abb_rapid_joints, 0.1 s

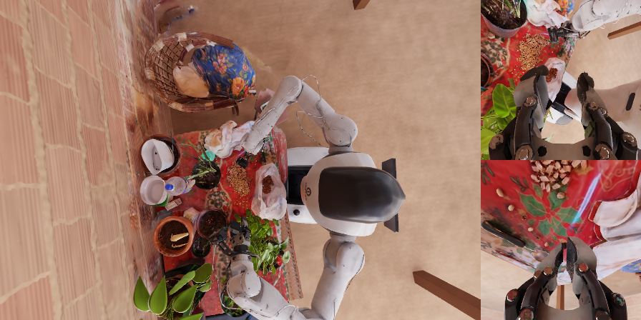R joints -7 -39 -16 -102 -18 1 68, 359 -224 46, 1 0 -100, 84 -54 0, 4. L joints -26 -27 0 -100 -47 -6 -67, 410 126 468, 8 -77 -63, -66 -52 55, 34. Camera 406 -52 1452, 1 -7 -100, -100 -2 0
T_ROB_R: MoveAbsJ [-6.6,-39.4,-15.5,-101.7,-17.8,0.5,68.1], vmax, fine, tool0;
T_ROB_R: g_MoveTo 3.7;
T_ROB_L: MoveAbsJ [-25.9,-26.6,-0.1,-99.6,-47.2,-5.7,-67.4], vmax, fine, tool0;
T_ROB_L: g_MoveTo 34.3;

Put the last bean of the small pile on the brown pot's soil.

T_ROB_R: MoveAbsJ [-6.3,-39.6,-15.3,-101.8,-17.6,0.7,68.2], vmax, fine, tool0;
T_ROB_R: g_MoveTo 0.0;
T_ROB_L: g_MoveTo 34.9;
